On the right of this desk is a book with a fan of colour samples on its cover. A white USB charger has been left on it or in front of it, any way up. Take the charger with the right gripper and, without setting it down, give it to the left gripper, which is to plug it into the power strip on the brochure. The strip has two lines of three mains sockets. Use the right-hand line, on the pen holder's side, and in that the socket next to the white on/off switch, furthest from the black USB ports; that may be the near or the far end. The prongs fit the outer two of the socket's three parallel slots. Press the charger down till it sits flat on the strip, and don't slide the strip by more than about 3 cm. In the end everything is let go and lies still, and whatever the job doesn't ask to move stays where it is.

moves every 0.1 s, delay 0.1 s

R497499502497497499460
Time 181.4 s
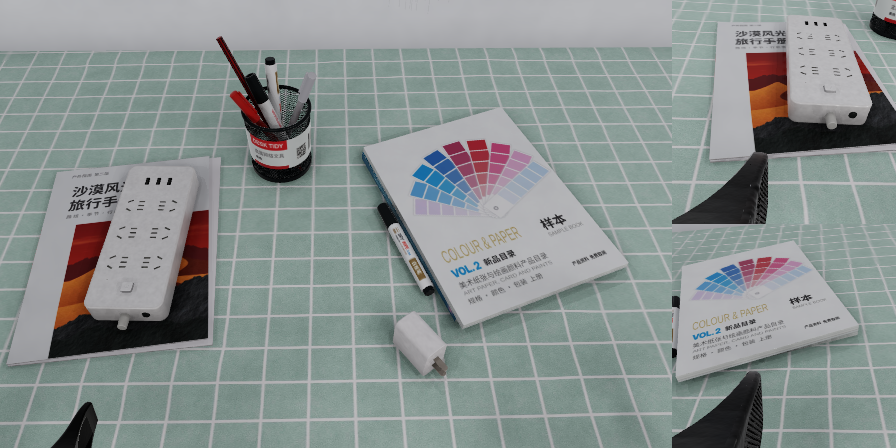C551 R579602295486532594599511511100 L438608289504538592600494498100

R493498504494495498460
R487497507489491497473
R483496510486488494493
R479498512484486493500
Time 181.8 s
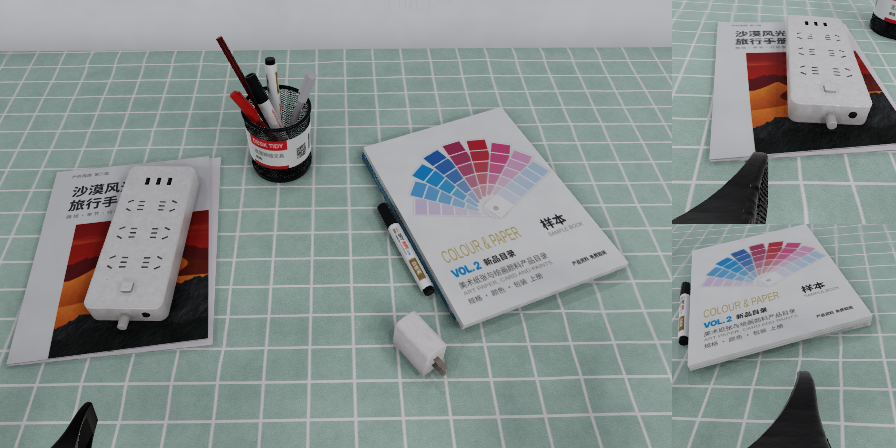C551 R576602296480541589598512517059 L438608289504538592600494498100

R477500513484485492500
R474502514484485492500
R472503514484485491500
R469504515484485491500
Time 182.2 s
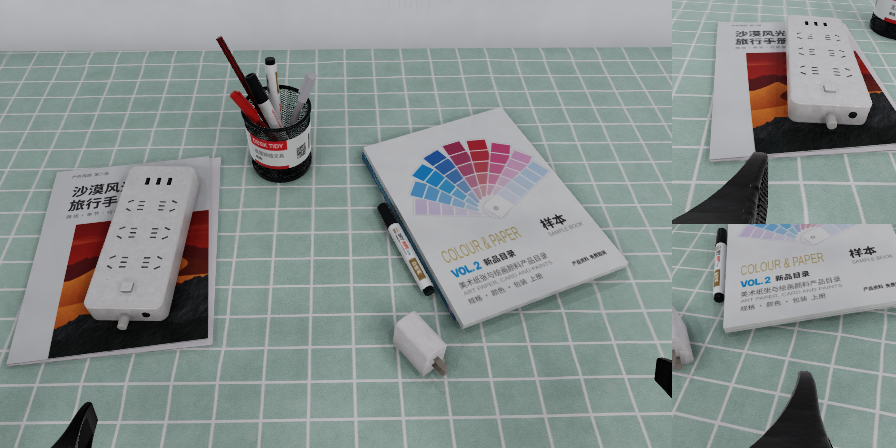C551 R569602300470557577595510529059 L438608289504538592600494498100

R468506515484486491500
R465507514485487490500
R463508514485487489500
R461508513485489489500
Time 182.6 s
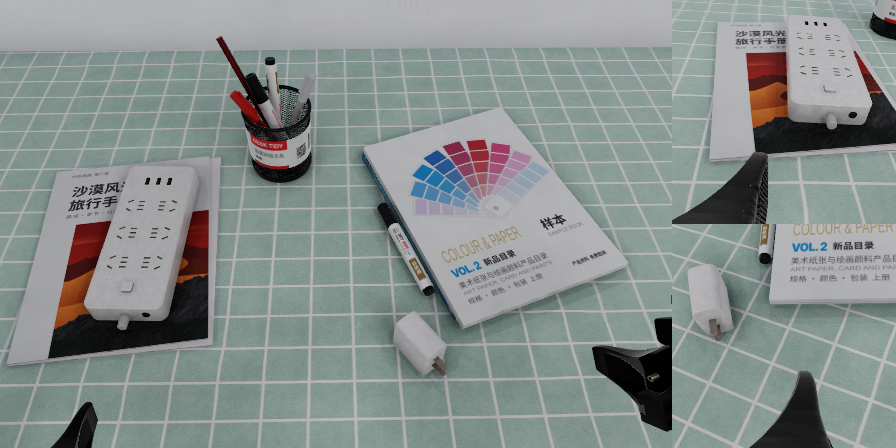C551 R557604304465573559590508543059 L438608289504538592600494498100

R460509512486489488500
R470507508490492491500
R470508507491493491500
R469509506491493490500
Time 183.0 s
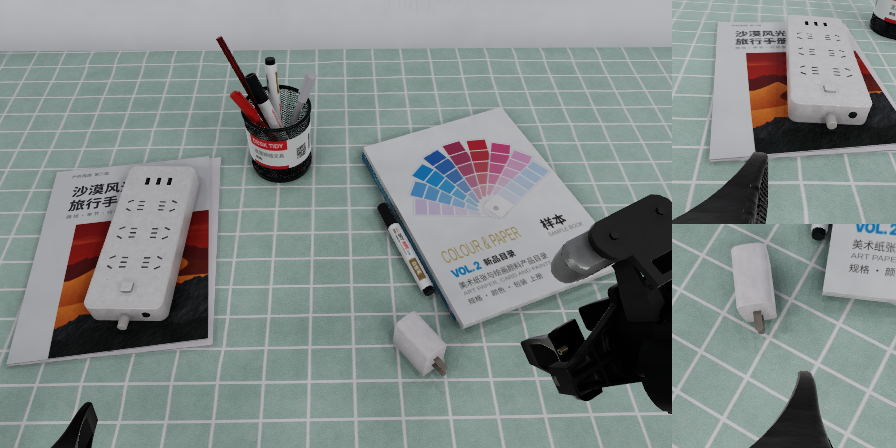C551 R545607308468585543586506551059 L438608289504538592600494498100

R468508507491493490500
R479505505494495493500
R483505503496496494500
R485505502497496495500
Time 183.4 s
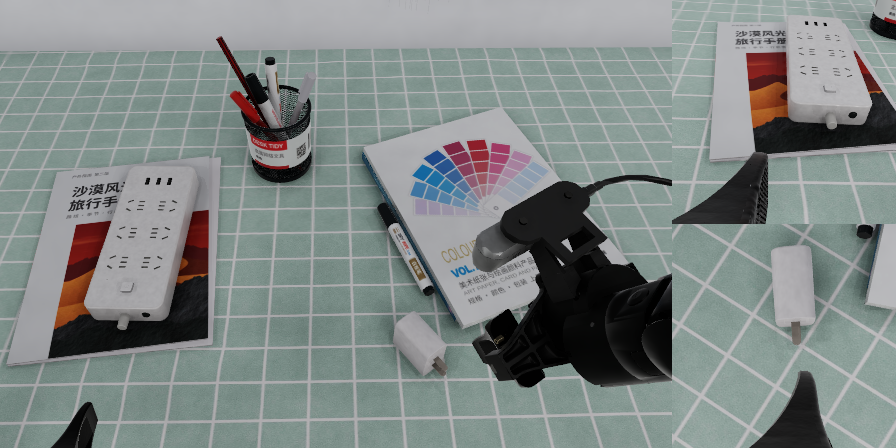C551 R536610309473590533583504556059 L438608289504538592600494498100

R484505502497497495500
R486505502497497495500
R489504502498498495500
R491503502498498496500
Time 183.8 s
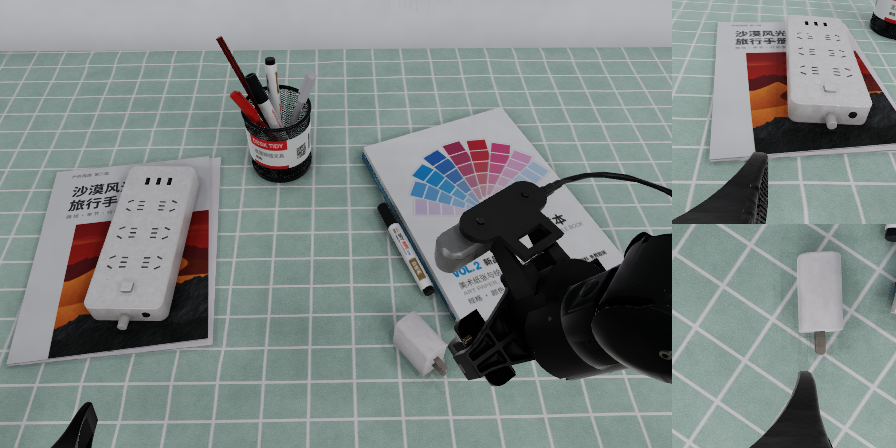C551 R531611309476593529581503559059 L438608289504538592600494498100

R492503502498498496500
R492503502498497496500
R491503501498497496500
R494502501499498497500
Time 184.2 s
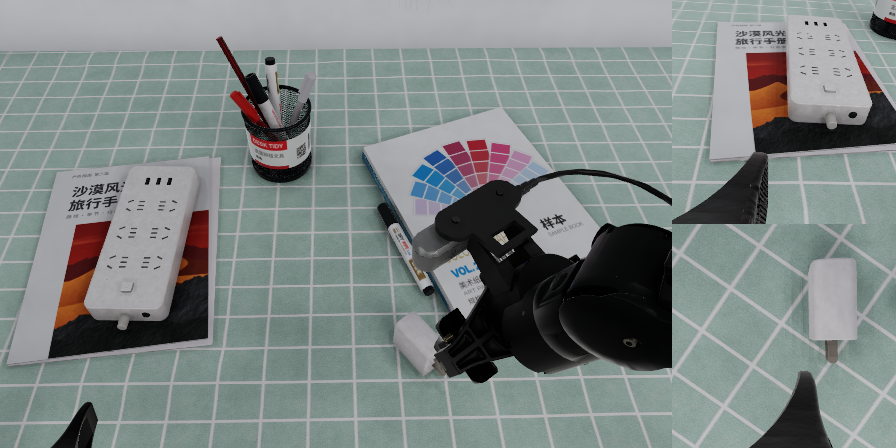C551 R528612310478594526580502560059 L438608289504538592600494498100

R496501500
hold
hold
hold
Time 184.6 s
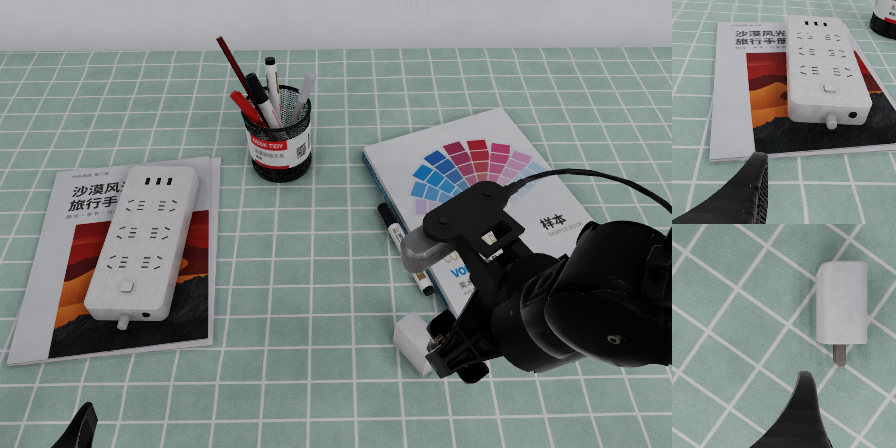C551 R527612310479594525580502560059 L438608289504538592600494498100

hold
hold
hold
hold
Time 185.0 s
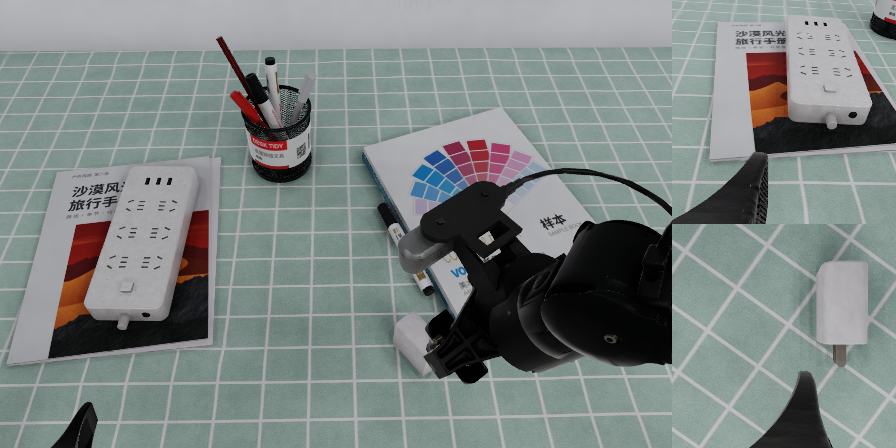C551 R527613310480595525580501561059 L438608289504538592600494498100

hold
R498511503500500500494
R495521506500500500494
R492528508
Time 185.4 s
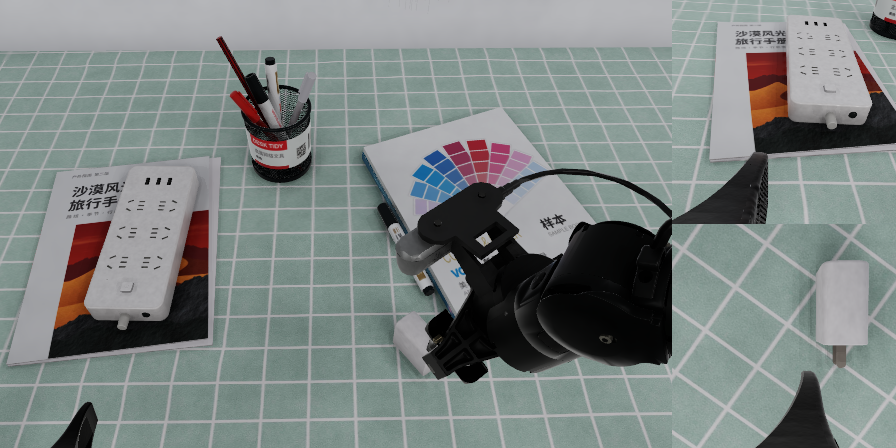C551 R527614310480595525579500561055 L438608289504538592600494498100

R493529508
R495525507
R497518505
R498514505
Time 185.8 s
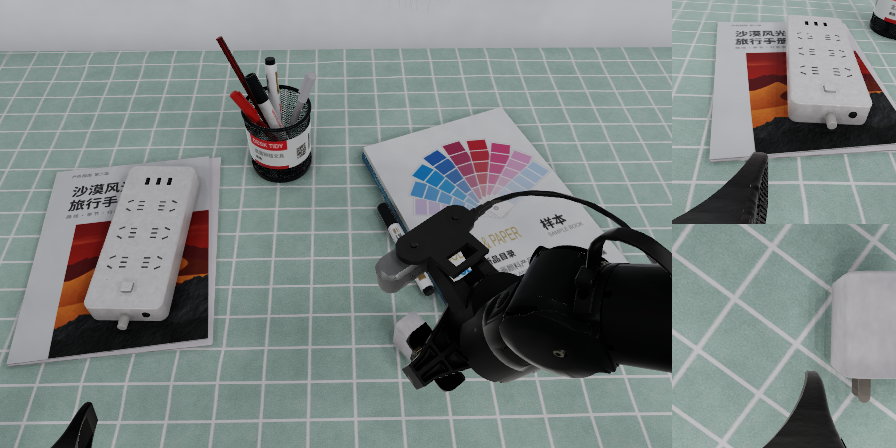C551 R524622312481595525579500562054 L438608289504538592600494498100

R499513505
R500513504
R500512504
R500511503
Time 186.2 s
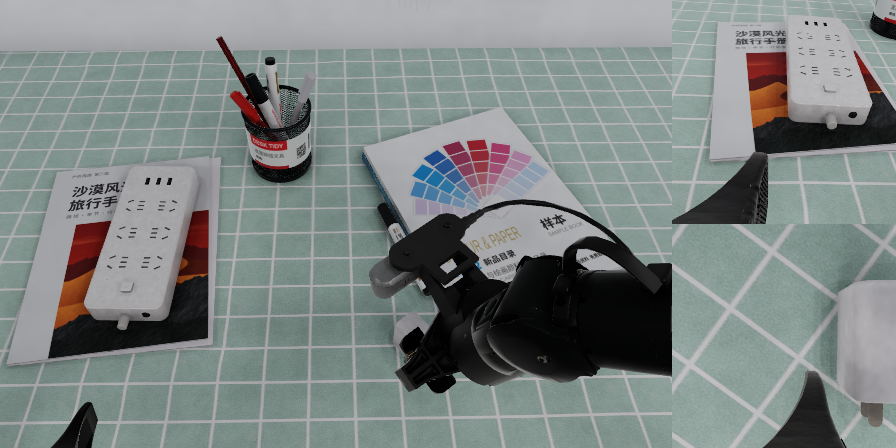C551 R523626313480595525579500562054 L438608289504538592600494498100

R500510503
R500510503
R501508503
R502505502
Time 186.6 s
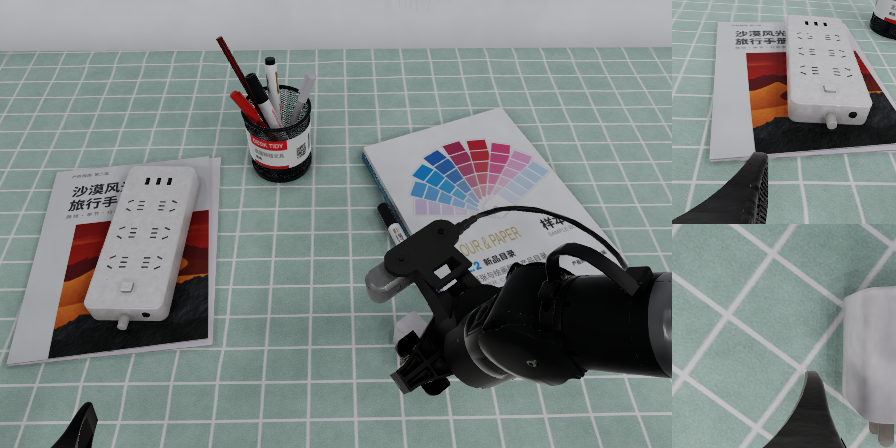C551 R522629314480595525579500562054 L438608289504538592600494498100

R502503501
R502502501
R502502501
R503502501500501501460
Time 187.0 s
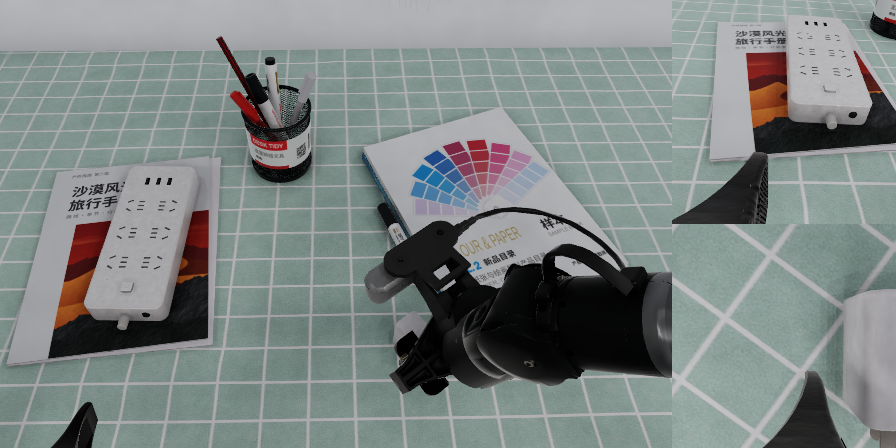C551 R522630314480595525579500561054 L438608289504538592600494498100

R502502501500501500460
R501501500500501500461
R500500500500501500473
R500500500500500500474
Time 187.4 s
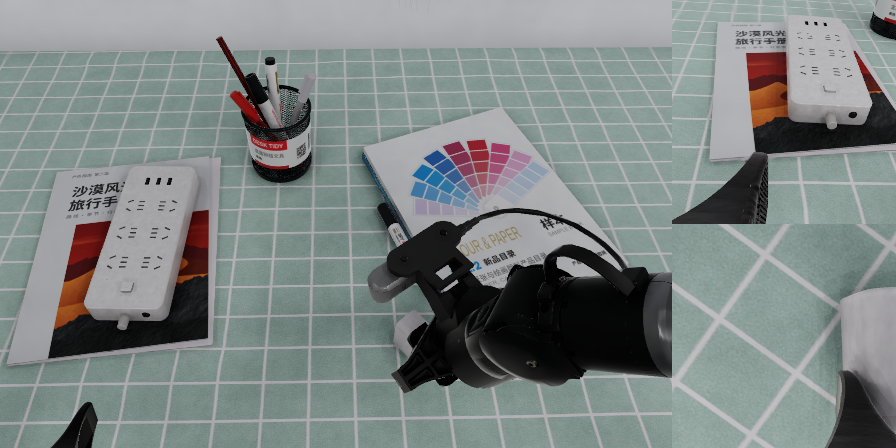C551 R523630314480595525579500561027 L438608289504538592600494498100

R501501500500500500474
hold
hold
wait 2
R499487502501498501490 L503497502496501497460
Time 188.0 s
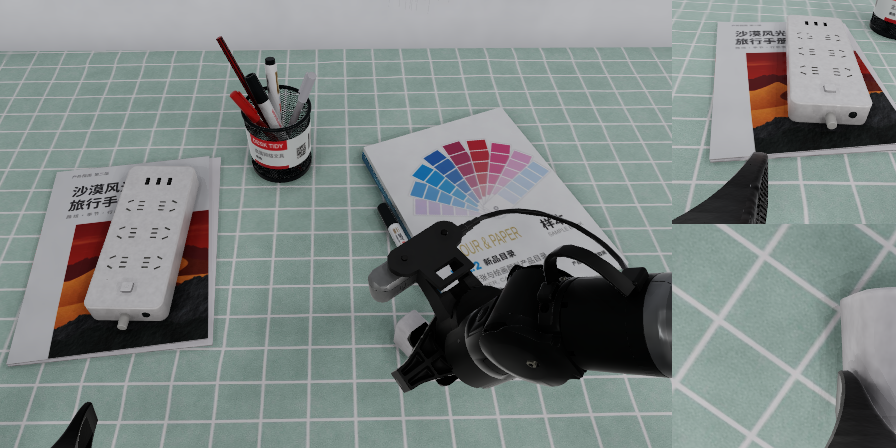C551 R523630314480595525580500560027 L438608289504538592600494498100

R499474504503497503490 L507494504493501494460
R497463509508494507490 L513487509487502489462
R494455515513492512490 L518482513484502486481
R492457519516490515490 L524480517482502483493
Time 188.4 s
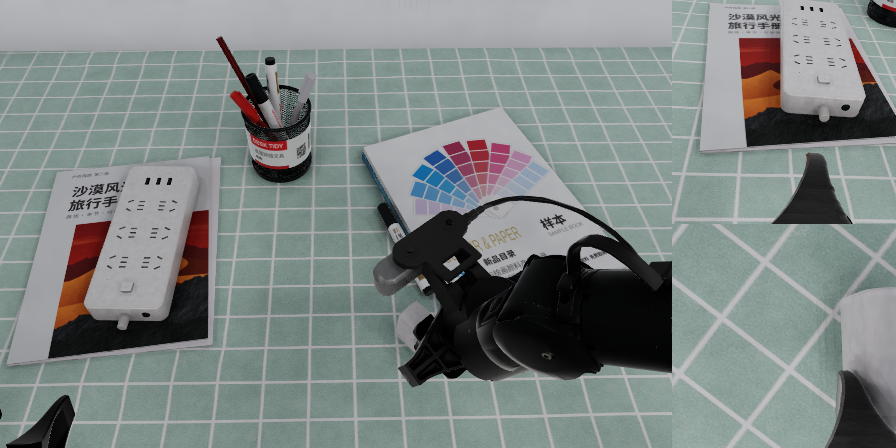C551 R523625315477593528577500564027 L440607291507547588599489498052

R490462520519489516490 L526480519481502482500
R490469518520490515490 L529482520480501482500
R489473517521491514490 L531482521480500483500
R488475516523492513490 L534483522479499483500
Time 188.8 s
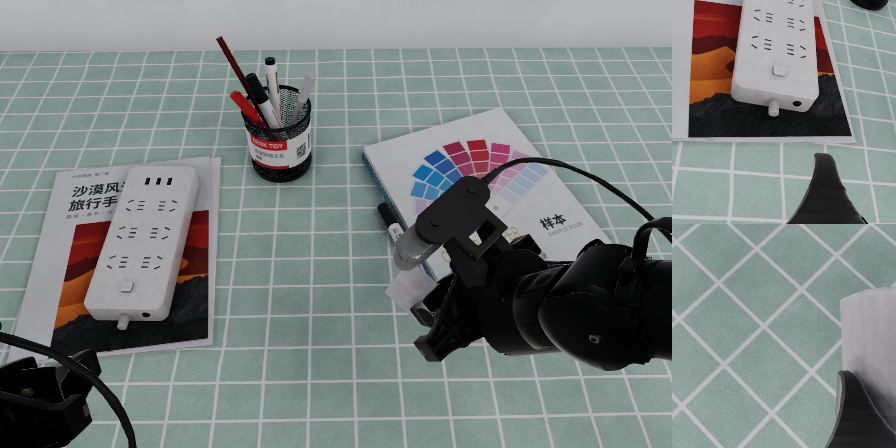C551 R521616321460582540568498573027 L448600297519562576595470500048

R487476516524493512490 L535483523479499485500
R490479512518496509490 L524489516486499490500
R490480511518498507490 L526490515486499490500
R489482510519498506490 L531489516484499489500
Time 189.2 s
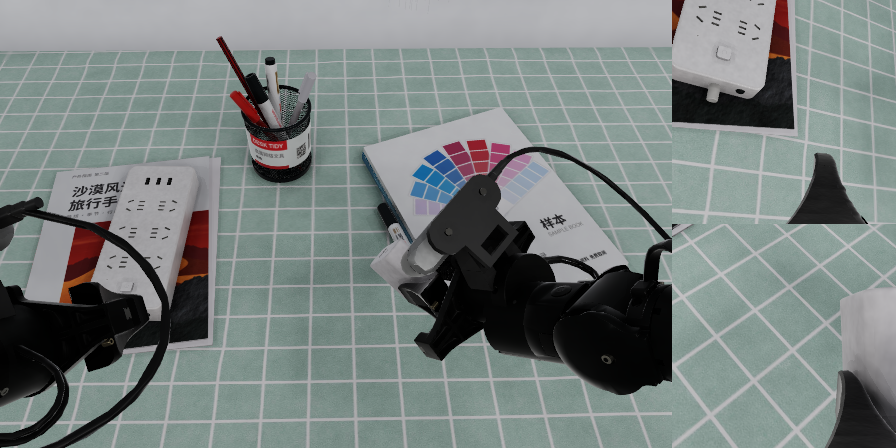C551 R517612325448568552563489577027 L456595304528572563590458508048

R491485509517499504490 L527490514486499490500
R489485507517500504490 L530489515486498489500
R487484505519501503490 L533489516484498489500
R489485504517501502490 L530489514486498490500
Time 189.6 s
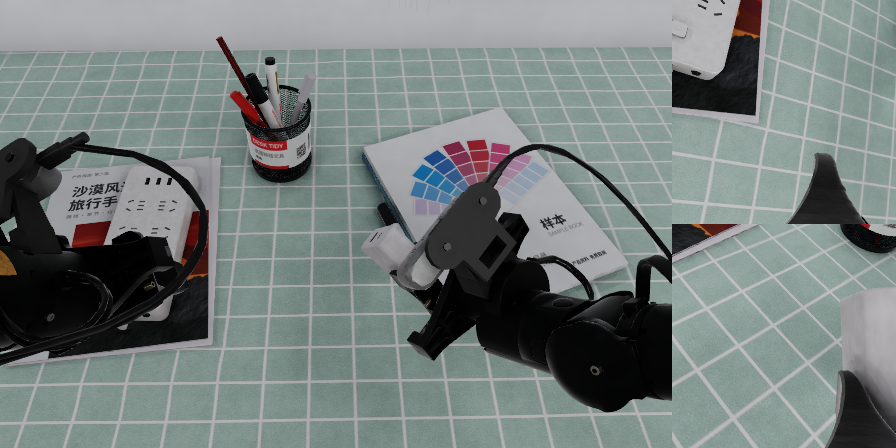C551 R515609327445556562562477575027 L465592309534578552586452517048

R489484504518502502490 L533488514485498490500
R488483503519503501490 L536488515484498489500
R489484503517503501490 L533489513486498490500
R489483502517504501490 L534489513485497490500
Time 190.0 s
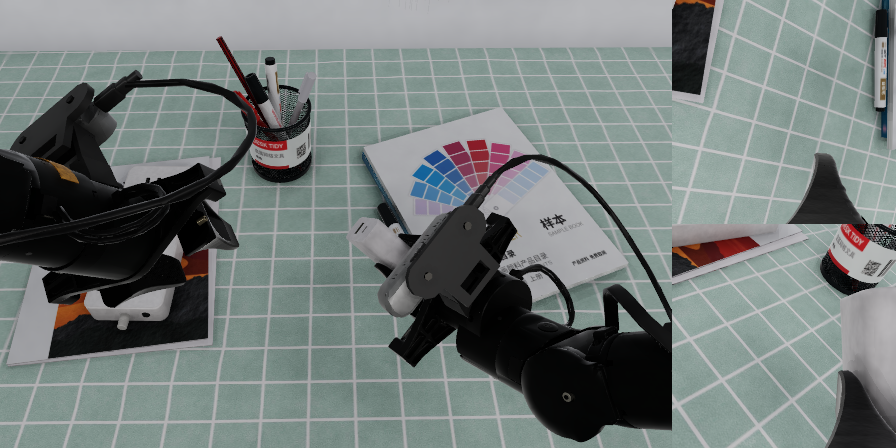C551 R511606328446543572563464569027 L474589315541582540580447528048

R490484501516504501490 L533490512485498491500
R490484500516504500490 L532490512486498491500
R493486500512503501490 L524492508489499493500
R494487500510503501490 L521493505491499494500
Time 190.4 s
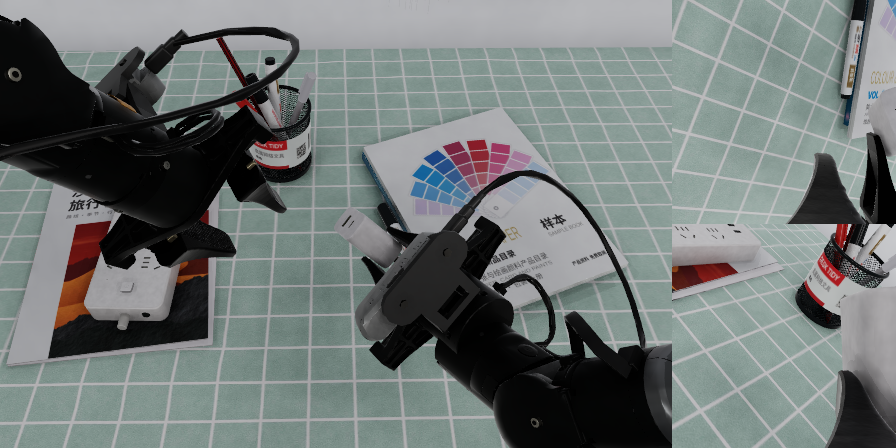C551 R509603328448531580564452560027 L483586320547583530574445538048

R494488500508503501490 L519494504492499495500
R494488500508503501490 L518495504493499495500
R494488501507502501490 L516495503493500495500
R494487501507502502490 L514495502494500496500
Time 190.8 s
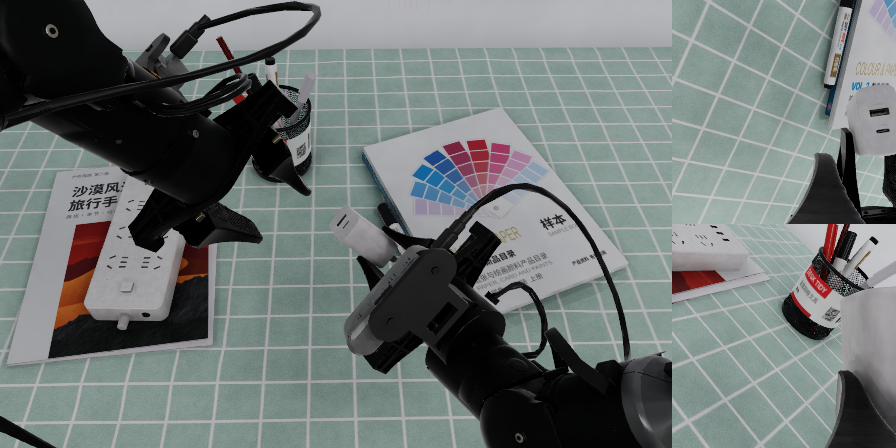C551 R508602327450526583564446555027 L488585323550583525571445544048

R494487501506502503490 L514495502495500496500
R494488501506502503490 L513496502495500497500
R495488501505502503490 L513496502495500497500
R495489501505502502490 L511496500496501497500
